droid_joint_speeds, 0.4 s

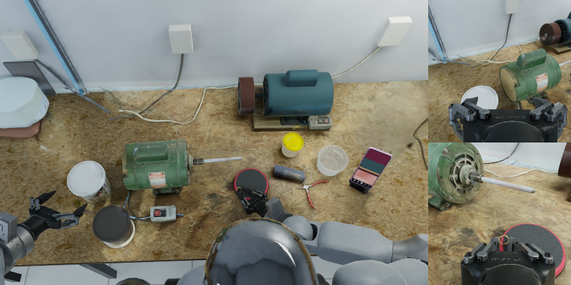R joints -39 36 -51 120 55 -10 34, 400 -35 33, 69 48 -55, 56 -83 -2, 21. L joints 143 -52 -113 -122 -52 35 51, 303 456 280, 74 -30 -60, -39 -92 -1, 102. Camera -41 46 1210, 48 0 -88, -3 -100 -2

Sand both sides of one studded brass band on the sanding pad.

[0.31, -0.12, 0.14, -0.34, -0.08, -0.11, -1.13, 0.82, 0.00, 0.00, 0.00, 0.00, 0.00, 0.00, 0.00, 0.00]
